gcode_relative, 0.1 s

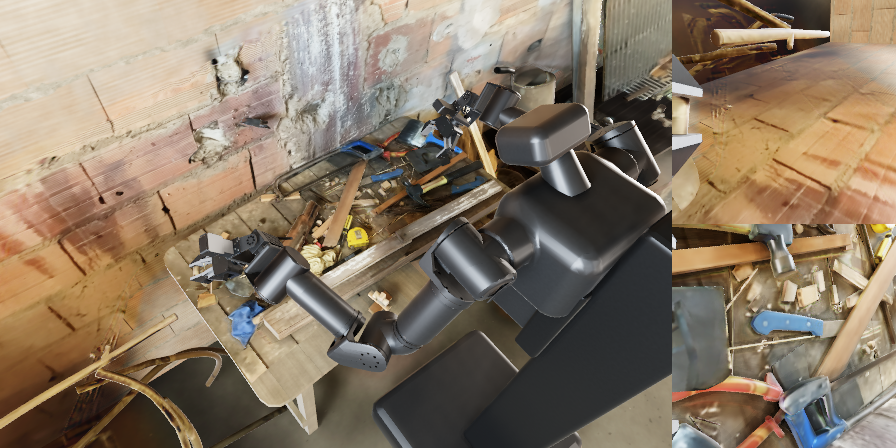R 540 -223 66, 18 62 -76, 97 -24 3, 107. L 475 628 166, 46 72 -52, 89 -39 25, 28. Camera -222 693 1175, 49 -35 -80, -57 -82 0

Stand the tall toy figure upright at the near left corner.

T2 G91 G1 X-0.2 Y0.1 Z1.5 A0.0 B0.0 C0.0 S20.1
